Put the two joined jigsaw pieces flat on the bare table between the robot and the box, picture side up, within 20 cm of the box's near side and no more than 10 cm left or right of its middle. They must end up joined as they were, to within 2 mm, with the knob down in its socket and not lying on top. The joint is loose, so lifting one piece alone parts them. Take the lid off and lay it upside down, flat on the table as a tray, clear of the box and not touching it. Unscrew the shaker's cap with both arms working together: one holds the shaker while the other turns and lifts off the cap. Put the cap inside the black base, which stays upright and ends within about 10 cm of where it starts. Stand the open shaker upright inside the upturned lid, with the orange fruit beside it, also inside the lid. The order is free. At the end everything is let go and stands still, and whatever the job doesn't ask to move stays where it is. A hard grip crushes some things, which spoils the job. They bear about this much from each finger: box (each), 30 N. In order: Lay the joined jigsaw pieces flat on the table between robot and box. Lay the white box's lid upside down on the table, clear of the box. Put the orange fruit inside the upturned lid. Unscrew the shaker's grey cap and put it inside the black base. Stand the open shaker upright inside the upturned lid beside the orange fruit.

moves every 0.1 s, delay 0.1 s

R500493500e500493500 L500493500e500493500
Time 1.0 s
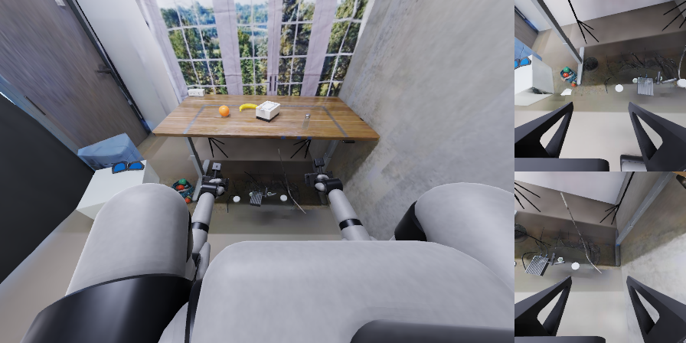C546 R586651387513562578598479500089e576602269 L446658382487567573598519500089e458603266

R498487499e500487499 L500485501e500486500
R498482499e499481499 L500479501e500480500
R499480500e500479500 L501478501e500478500
R498479500e500478500 L501477501e500478500
R498478500e500478499 L500478500e500478500
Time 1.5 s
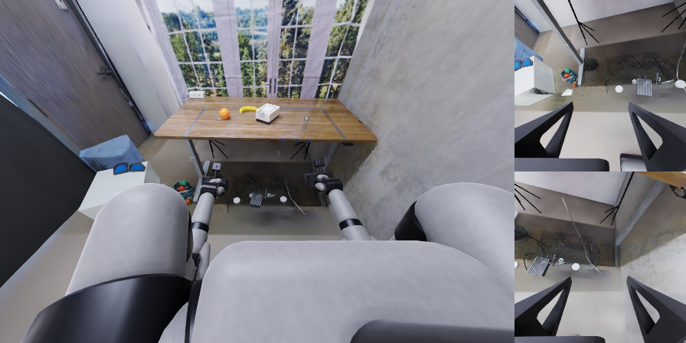C546 R586653389513562578598479500089e577605270 L447660383486567573598519500089e459606268

R499478499e500478499 L500478500e500478500
R499479499e500478499 L500478500e500478500
R499479499e500478500 L500478500e500478500
R499480500e500479500 L500479500e500479500
R499487500e500486500 L500486500e500486500
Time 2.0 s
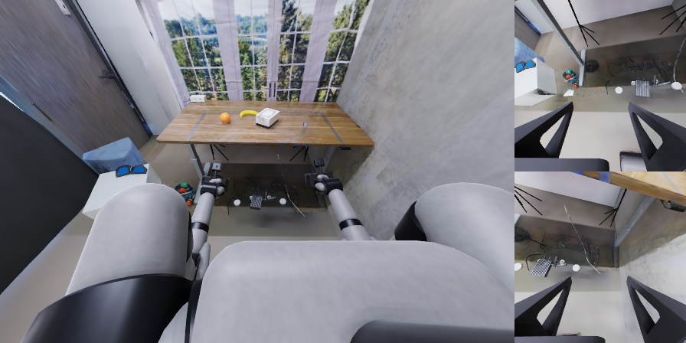C546 R585651386514562577598479499089e574603268 L445658383487567573598519499089e456604267

R499494499e500493499 L500492500e500493500
R499498499e500498499 L500497500e500497500
Re500499499 L501498501e500498500
Re500499500 Le500499500
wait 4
L501499500e500499500
L505497502501501498500e499499500
L511496504502502495500e497498500
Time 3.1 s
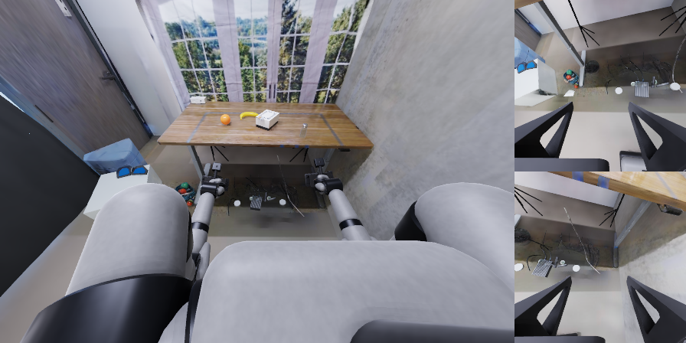C546 R583648385513562578598479500089e573600267 L444655381487567573598519500089e455601265

L518493506504504492500e495498499
L522489508505505491500e494497499
L526486509506505489500e493497499
L531484509507506486500e492496499
L533480509508507484500e491496499
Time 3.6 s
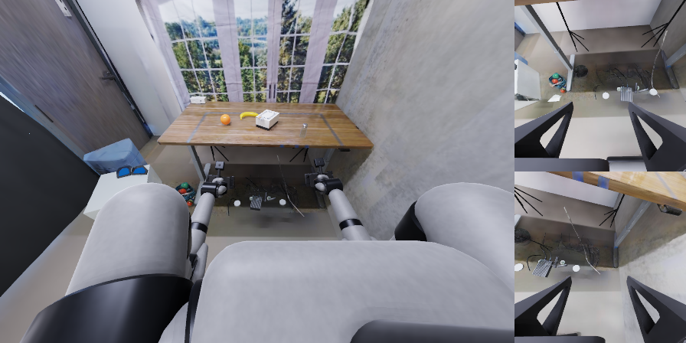C546 R583648385513562578598479500089e573600267 L454652383502563578600503495089e453600264

L534478508508507483500e490495499
L536475506508507482500e489495499
L537472504507507480500e489494499
L534470502507506479500e488494499
L532468501507505478500e487493499
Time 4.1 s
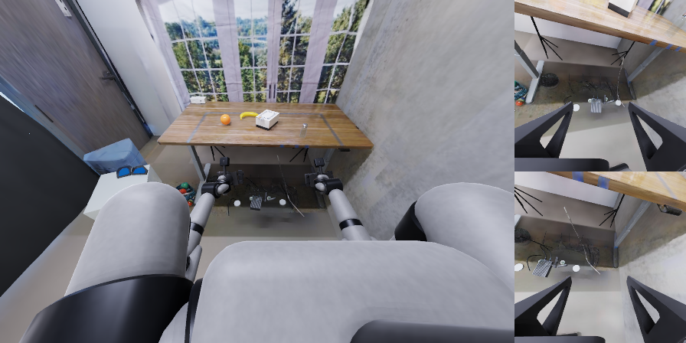C546 R583648385513562578598479500089e573600267 L472642386529547583594471483089e448598264

L530467499507505477500e487493499
L526467498506504477500e487493498
L521467496504502477500e487492498
L517467496503501477500e487492498
L512469496503500477500e487491498
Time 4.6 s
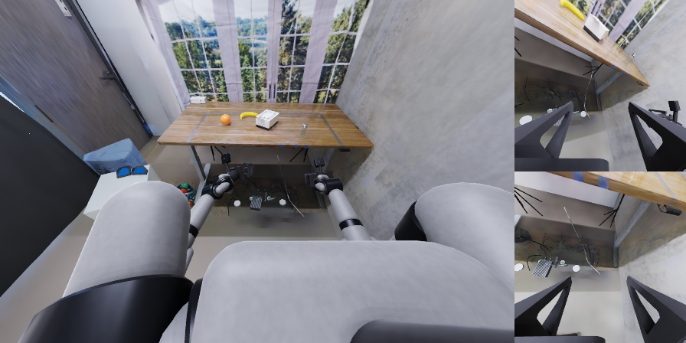C546 R583648385513562578598479500089e573600267 L486627384549523584573436475089e442595263

L507472496502499477500e487491498
L502475496500498477500e487491498
L498478497499496479500e487491498
L494482497498495480500e488491498
L492486497497495481500e489491498
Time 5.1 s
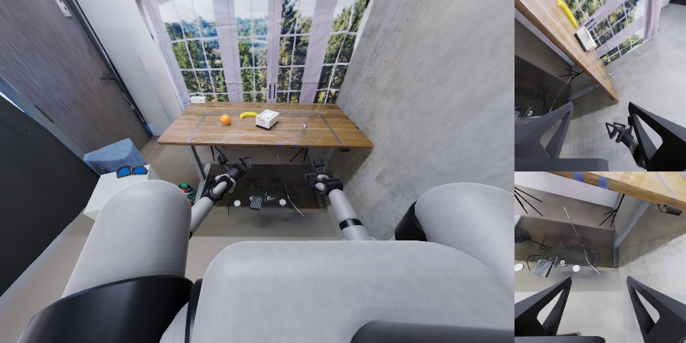C546 R583648385513562578598479500089e573600267 L489616382550503587542412479089e436592262

L489490498497494483500e489491498
L488493499496494484500e490491499
L488496499495494485500e491491499
L486498499496493487500e491492499
L487500498496494489500e493492499
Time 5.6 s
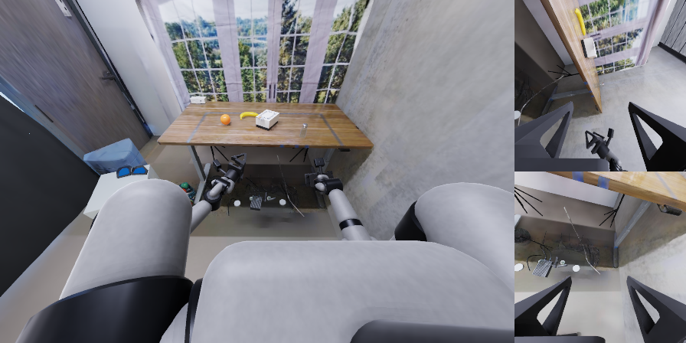C546 R583648385513562578598479500089e573600267 L483614381539498592516402491089e432588261

L488502498496494491500e493493499
L489502499496495493500e495494499
L492501499497496494500e496495500
L493499500498497496500e497496500
L497499500e498497500
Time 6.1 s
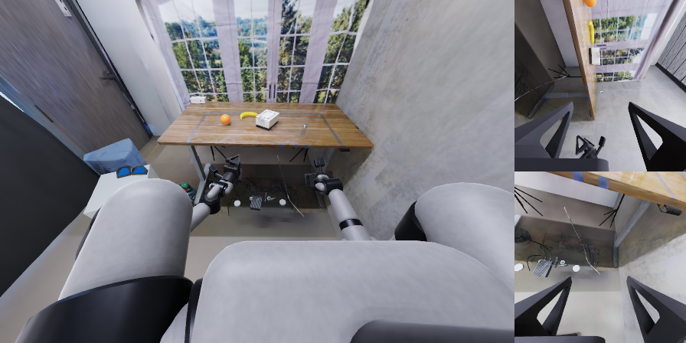C546 R583648385513562578598479500089e573600267 L478617380531500595502400500089e429586260

L499497500e499498500
L499497500
L499497500
L499497501
L499497501
L500497500
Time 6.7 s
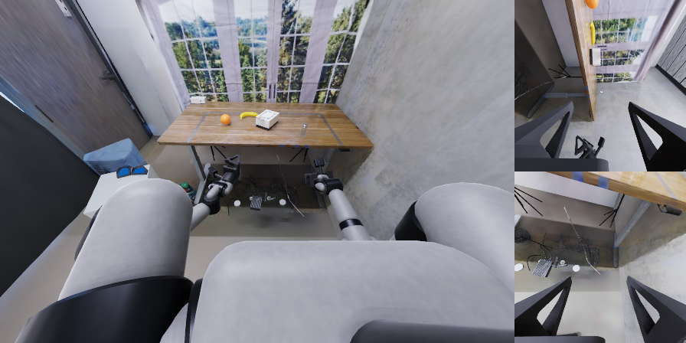C546 R583648385513562578598479500089e574600267 L478617380530500595501400500089e429586260

L500498500
L500498500
hold
R476486504496492494488 L500499500500500500492
R452473508492484488488 L500499500500500500492
R441460514491481485482 L500499500500500500486
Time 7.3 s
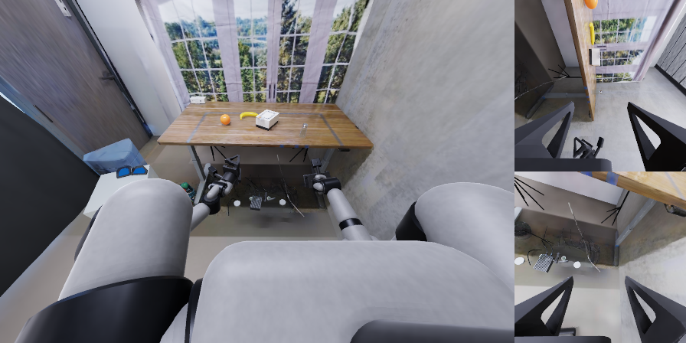C546 R576648384511566575596475509080e575598269 L478617380530500595501400500083e429586260

R447454517492481485488 L500499500500500500491e508510493
R450458515492481484481 L500499500500500500486e510513492
R448461513492481484488 L503501499499500499491
R447461514491482485481 L505503497499501499486
R448459515491483485488 L500499500500500500491
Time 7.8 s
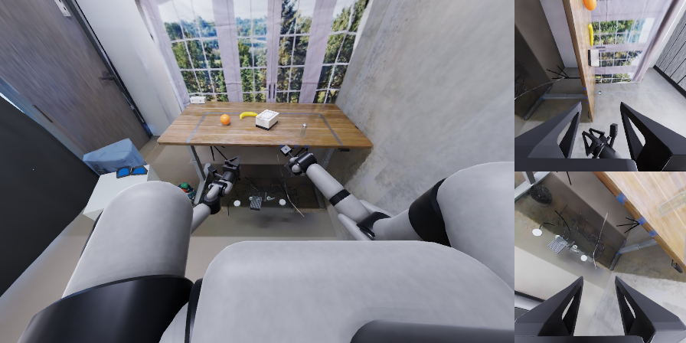C546 R546631389504576564577456547048e575584286 L477616380529499596500400499060e431588258

R444456517492482485482 L499498501500500501486
R442455517492481486488 L498498501500500501491e509510493
R442455516492481486481 L499498500500500500486e510511493
R441453516493481485488 L501501499500499499491
R438453515493481486481 L502502499499500500486
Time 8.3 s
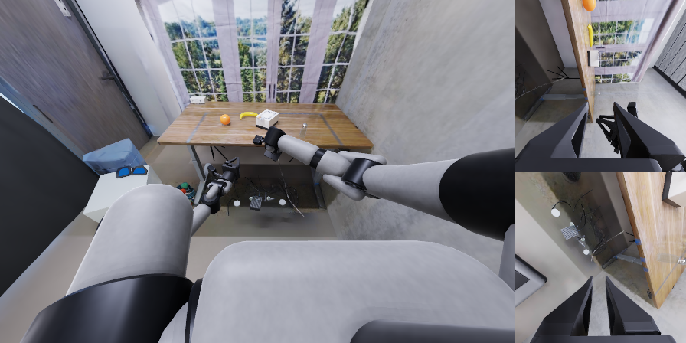C546 R519615394507586550544452576016e561557305 L477616380529499596500400499037e433591257

R433453514492480486488 L498499501500500501491
R455467508496487492500 L498499500500500501495
R476483501500494498500 L498498501e505504497
R496498499 Le505504497
R506503501
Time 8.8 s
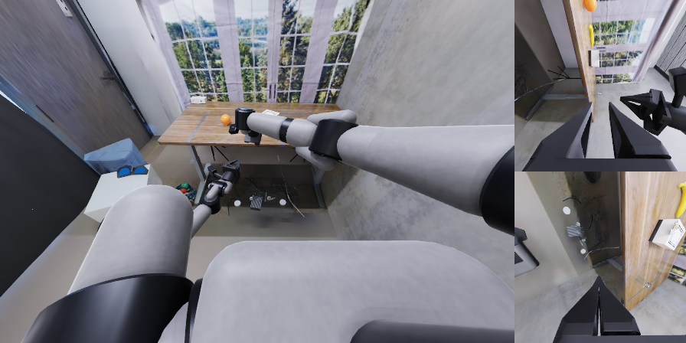C546 R498600398509589545519454586000e537537308 L477616380529500596501400499025e434592256

R504501500
R500500500
hold
hold
hold
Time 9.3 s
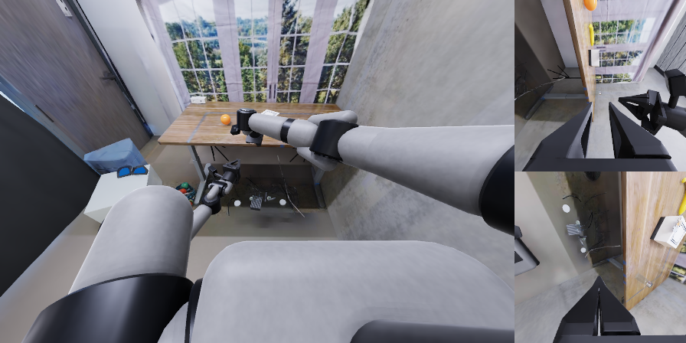C546 R500601398510589545520454587000e538537309 L477616380530500596501400499025e434592256

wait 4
B505502498
B509504496
B514506494
B517507493
B517508493
B517508494
B517509494
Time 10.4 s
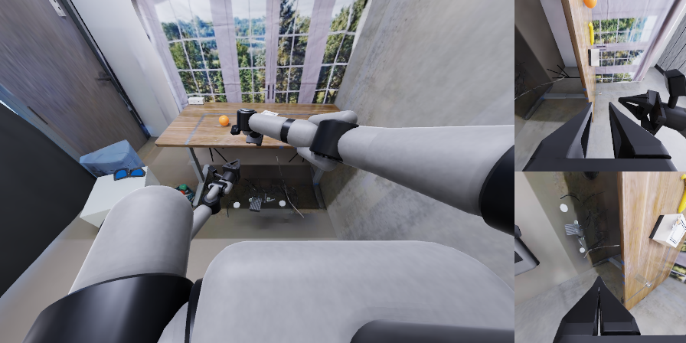C546 R499601399510589545521454586000e536536309 L476615382530500595501400499025e432592258

B517509494
B518509494
B518508493
B518508493
B517508493
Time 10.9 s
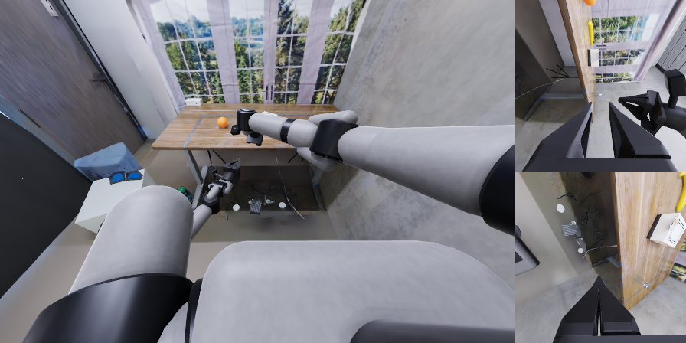C546 R504603401510589545520454587000e542539312 L481618384529500596501400499025e439594259

B517509493
B517509494
B517509494
B517509494
B517508494
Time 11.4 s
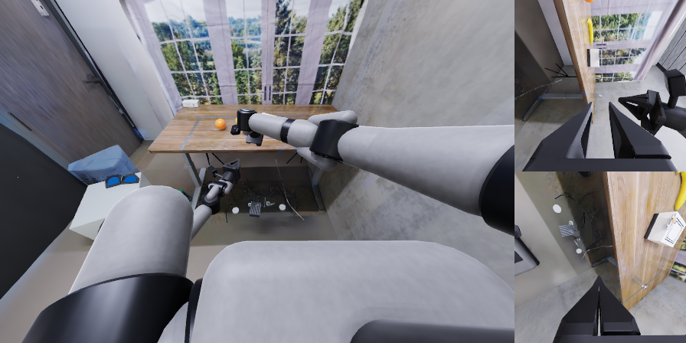C546 R501605399510589545520454587000e539541309 L478620381529500596501400499025e435596257

B518508493
B518508493
B518509493
B517509493
B517509494
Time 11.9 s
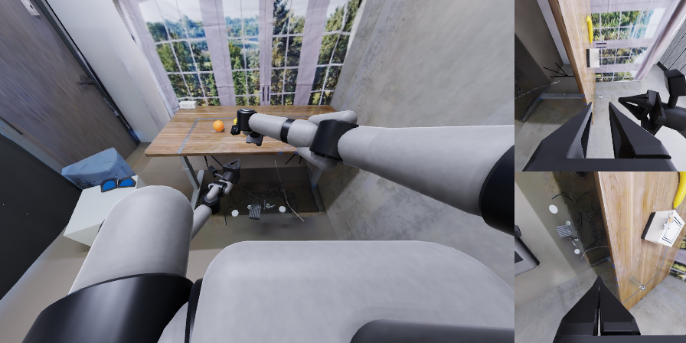C546 R499605400510589545520454586000e536541310 L476620383530500595501400499025e432596258

B517508494
B517508494
B517508494
B517509493
B517509493
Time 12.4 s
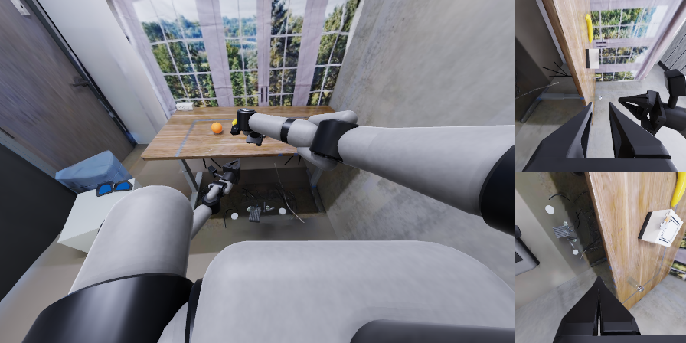C545 R501605397509589545518454587000e540541308 L478619379528500596501400499025e437596254

B518509493
B518509494
B518508494
B517508494
B517508493
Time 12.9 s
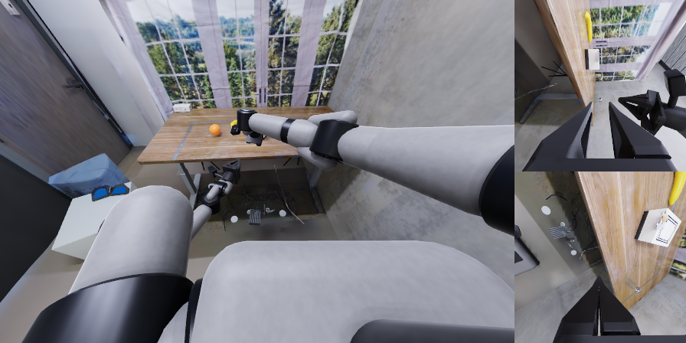C546 R505606400510589545521454586000e541541310 L482620383531500595501400499025e437597259

B517509493
B517509493
B517509493
B517509494
B517508494
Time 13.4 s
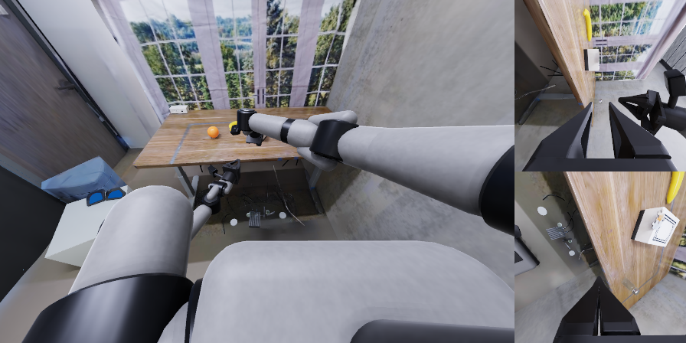C546 R500605400510589545520454586000e537541310 L477620383530500595501400499025e433596258

B517508494
B518508494
B518509493
B518509493
B517509493
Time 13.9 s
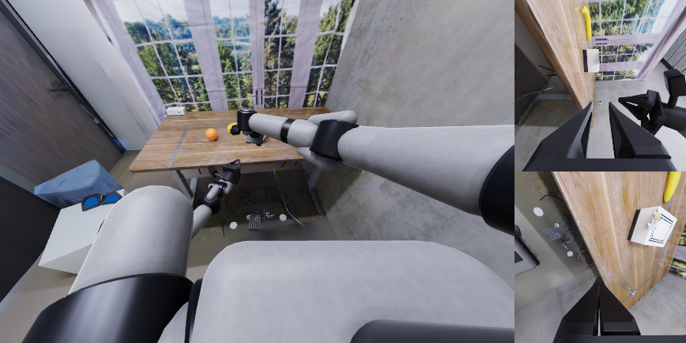C546 R495605397509589545518454587000e535541308 L473620379528500596501400499025e432596254

B517509493
B517508494
B517508494
B517508494
B517509494
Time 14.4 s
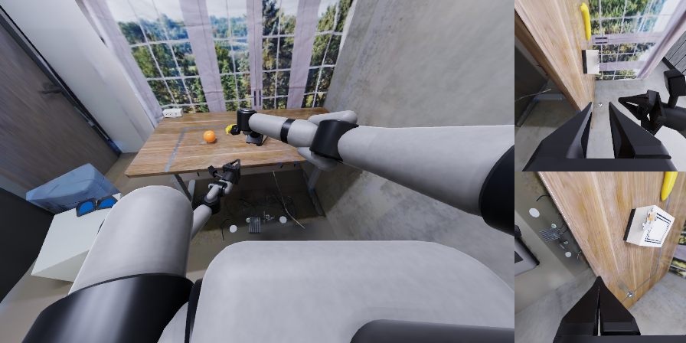C546 R502604399510589545520454587000e540539310 L480618381529500596501400499025e437595257

B517509493
B517509493
B518509493
B518509494
B518509494
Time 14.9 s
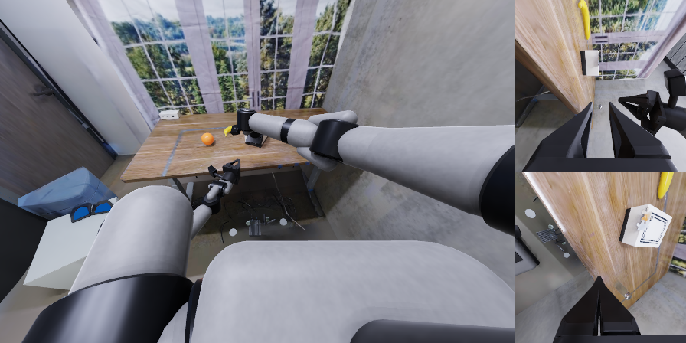C547 R502608399510589545521454586000e539543309 L479622381530500595501400499025e435599257

B517509494
B517508494
B517508493
B517508493
B517508493
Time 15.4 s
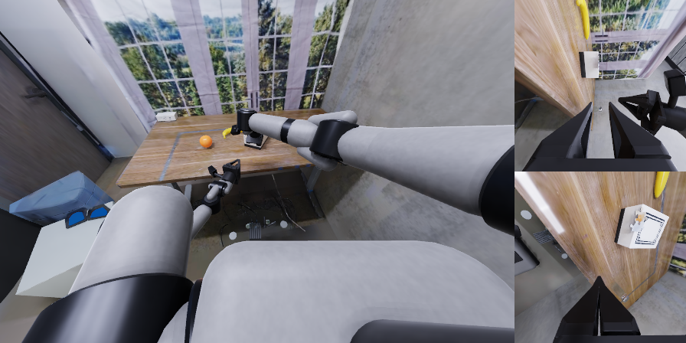C546 R501607397510589545520454586000e539543307 L478622380530500595501400499025e435598255

B517509493
B517509494
B517509494
B517509494
B517509494
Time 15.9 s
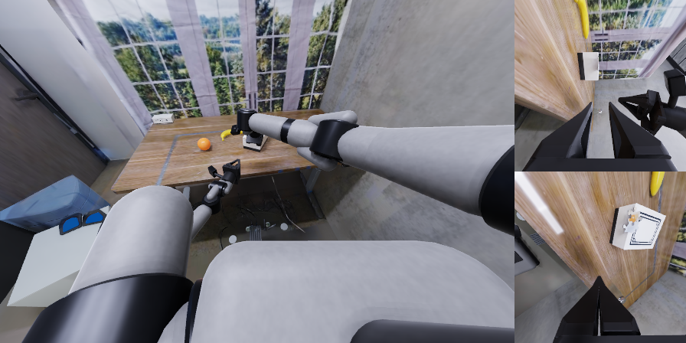C546 R499604399510589545520454587000e537539310 L476618382529500596501400499025e433595257

B517508493
B517508493
B517508493
B517509493
B517509494
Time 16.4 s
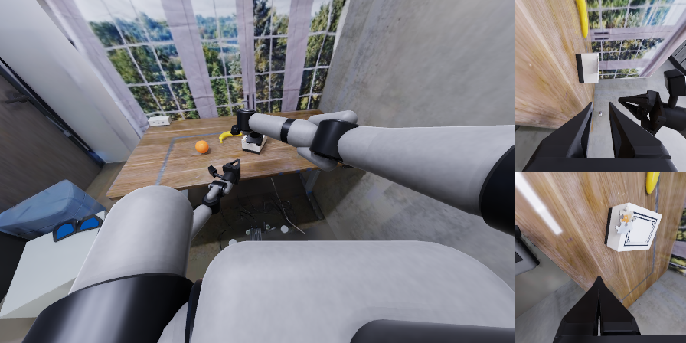C546 R504602399510589545519454587000e542538309 L481617381529500596501400499025e438593256

B517509494
B517509494
B517509494
B518508493
B518508493
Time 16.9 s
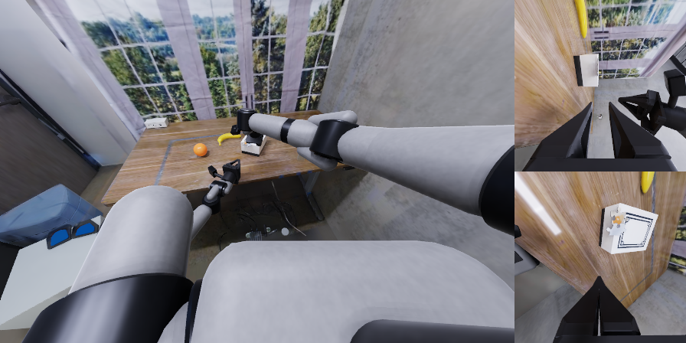C546 R501603401509589545519454587000e541538311 L479617383528500596501400499025e438594258

B518508493
B517509493
B517509494
B517509494
B517509494
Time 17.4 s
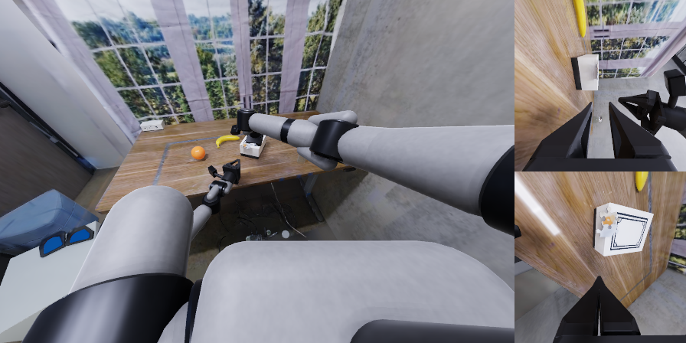C547 R497606399509589545519454587000e536541309 L474620380528500596501400499025e433597256

B517509494
B517508493
B517508493
B517508493
B517509493
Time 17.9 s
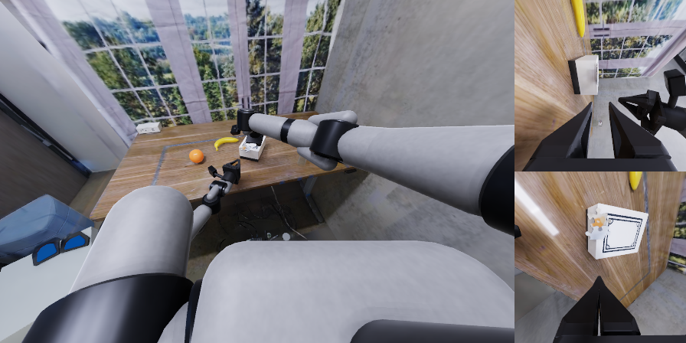C546 R501605399510589545520454586000e538540309 L478619382530500595501400499025e434596257

B517509494
B517509494
B517509494
B517509494
B512507495
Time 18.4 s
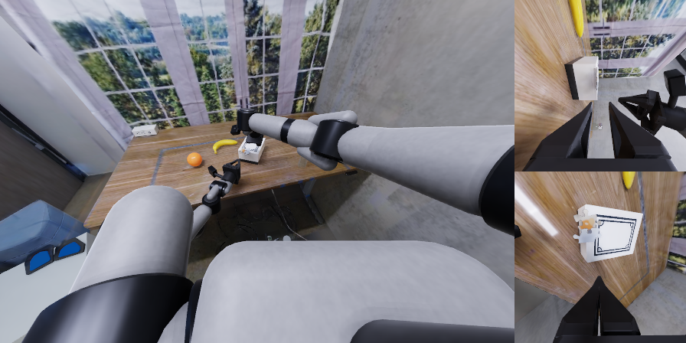C546 R504605400510589545520454586000e542541310 L482620383530500595501400499025e438596258

B508504497
hold
hold
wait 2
R501499502 L503501510
R501500504 L506502520
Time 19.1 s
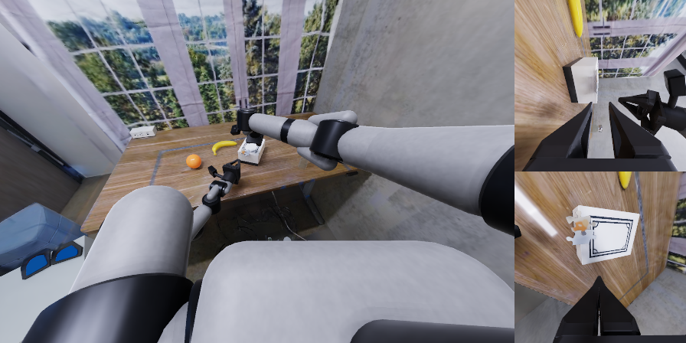C546 R501604404510589545519454587000e539539314 L478619386529500596501400500025e436595262

R501500505 L508502525
R499499504 L510500525
R498499503 L509501523
R499499503 L509499520
R499500503 L508498517
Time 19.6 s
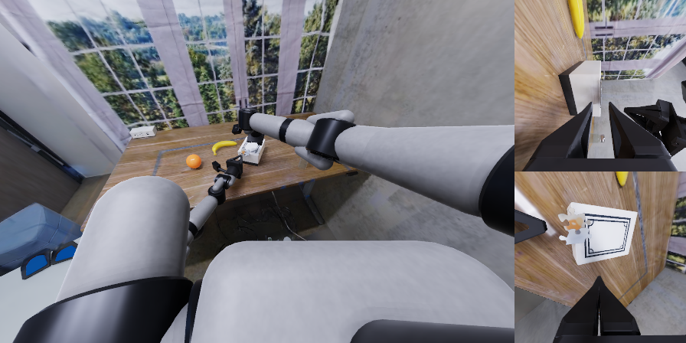C546 R502604406510589545519453586000e537539314 L480621398528501596501400501025e442595272

R499500503 L508499515e513500513
R498501503 L507499513e512500512
R498501503 L506499513
R498500500 L502498508
R497500498 L501497503
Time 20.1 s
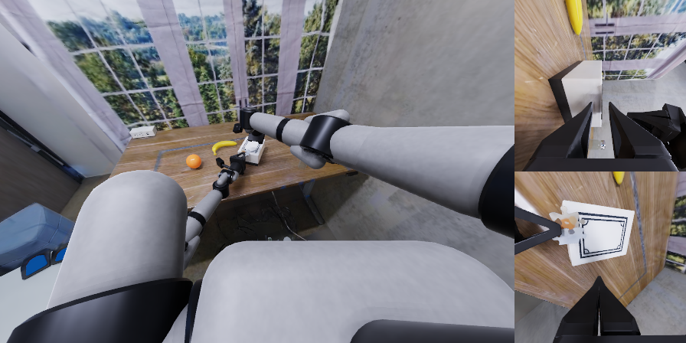C546 R502604409510588546520453586000e533538314 L483621404529501596501400501025e447595278

hold
hold
hold
hold
hold
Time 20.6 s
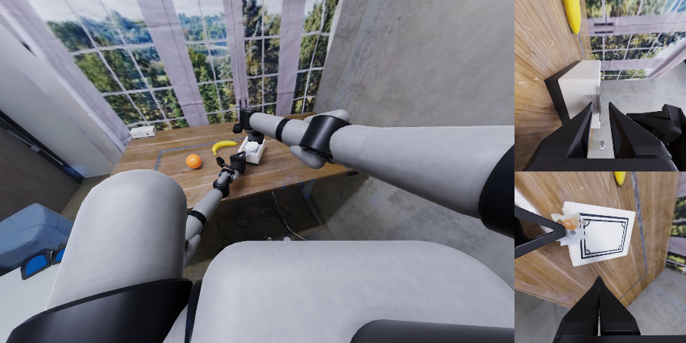C546 R502605408510589545520454587000e533538313 L483621405529500596501400500025e447594279

R500499500500501500506 L499499502
L499499503
L499498503500500499495
L500497502501500499495
L500499501500500499492
L500500501500500500492
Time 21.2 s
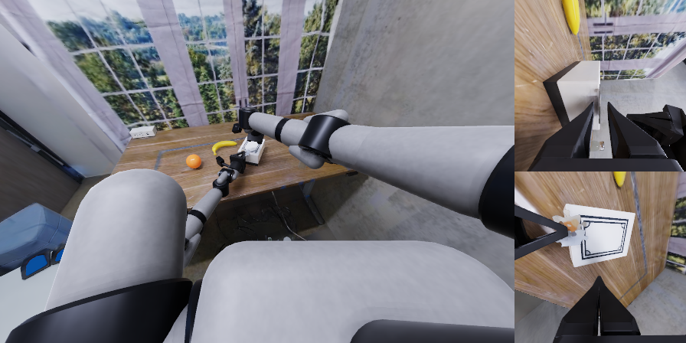C546 R501604408510589545520454586000e533538313 L483621405529500596500400500020e447594279

L500499501500500500492
L500499500500500500494
L501499500500500500495
L500499500500500500495
L500499500500500500495
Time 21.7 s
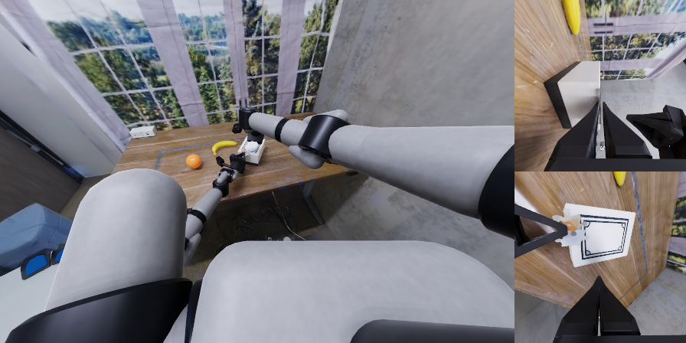C546 R502605408510589545520454587000e533538313 L482621405529500596501400500004e447594279

hold
hold
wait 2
R503502486496495500500 L500495497500500500506
R506505472493490499500 L500490494
R516504470492490498500 L504494481500494500500
